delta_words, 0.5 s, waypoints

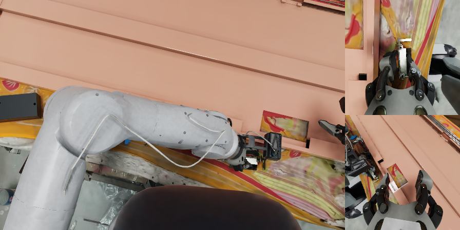R 396 721 181, -57 53 62, 74 0 68, 73. L 224 885 80, 56 81 -15, -14 -9 -99, 22. Camera 903, 0 97 24, 100 0 0

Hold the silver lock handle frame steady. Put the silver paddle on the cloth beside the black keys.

R left 1 up 1 ccw 1 tipleft 1 open 2 L down 1 away 2 tipaway 0 open 21
